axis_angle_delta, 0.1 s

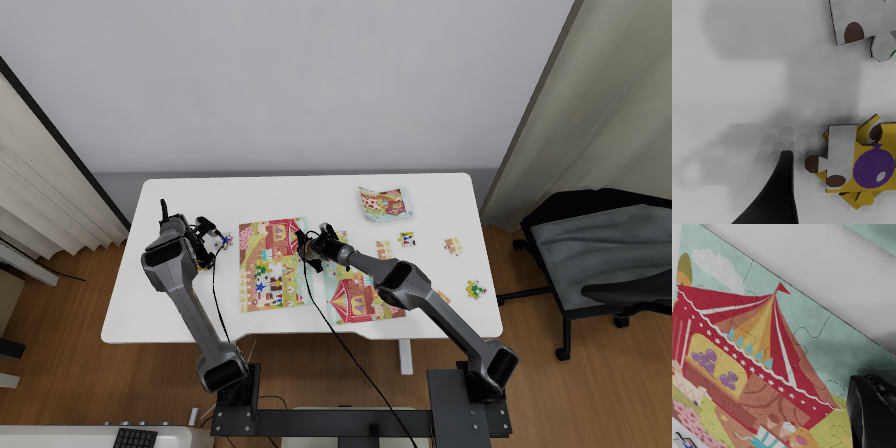R 395 164 16, 31 36 -88, -75 -47 -46, 0. L 380 491 19, 0 1 -100, -60 -80 -1, 69. Camera -142 33 1144, 50 2 -87, -1 -100 -2

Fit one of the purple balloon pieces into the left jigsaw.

right position: -0.2 -0.1 -1.0; rotation: -0.02 0.99 -0.10 0.5
left position: -0.2 -0.1 -0.3; rotation: -0.38 0.27 0.89 0.4; gripper: 7.0
